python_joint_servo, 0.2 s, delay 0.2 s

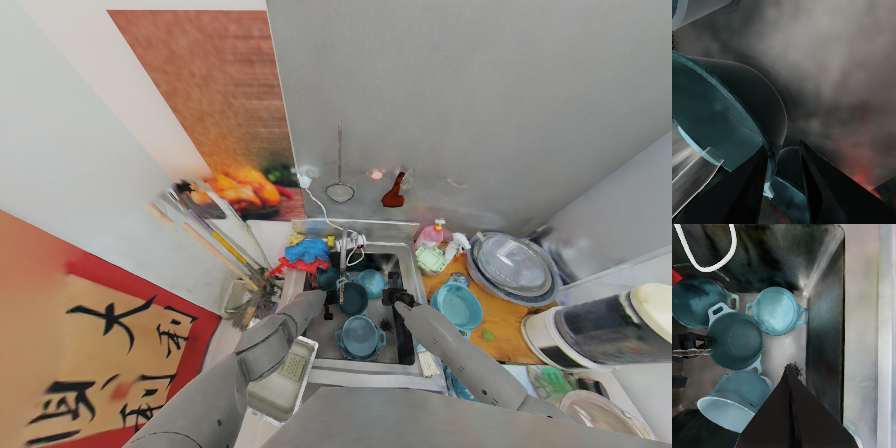R joints 4 -32 36 93 -61 -34 -40, 447 -188 275, 46 0 -89, -1 -100 0, 0. L joints 26 9 -66 -23 -104 -25 -8, 481 67 65, 17 -40 -90, -1 91 -41, 36. Torso joints -65. Base. Camera 161 57 1159, 62 0 -79, 1 -100 0
right.servo_j([0.063, -0.556, 0.629, 1.632, -1.063, -0.589, -0.698])
right.gripper.move(0.000)
left.servo_j([0.457, 0.160, -1.150, -0.404, -1.809, -0.429, -0.143])
left.gripper.move(0.036)
torso.move(-0.065)
base.move(0.000, 0.000, 0.000)

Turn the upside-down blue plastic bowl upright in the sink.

left.servo_j([0.459, 0.151, -1.132, -0.410, -1.780, -0.459, -0.097])
left.gripper.move(0.014)
